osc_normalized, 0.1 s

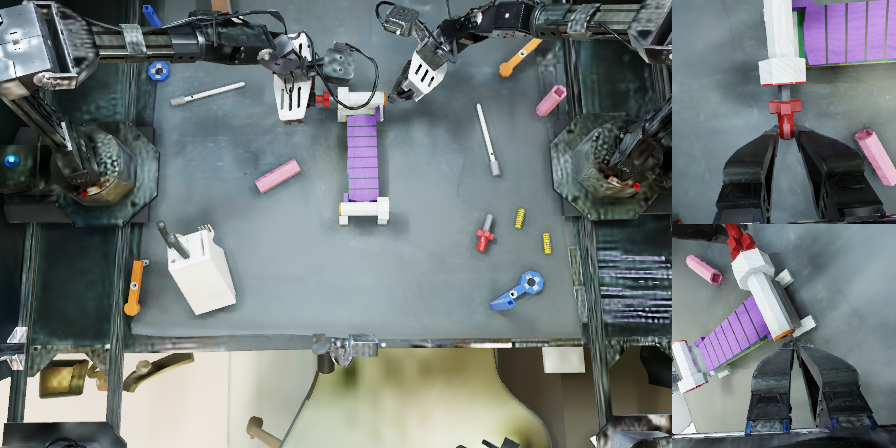R 127 -74 63, -21 59 -78, 76 -40 -51, 0. L 125 78 64, -1 -31 -95, -100 2 0, 12. Camera -291 28 1039, 18 1 -98, -1 -100 -1

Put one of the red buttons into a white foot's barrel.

[0.000, 0.000, 0.000, 0.000, 0.000, 0.000, 1.00, 0.000, -0.017, 0.000, 0.000, 0.000, 0.000, 1.00]
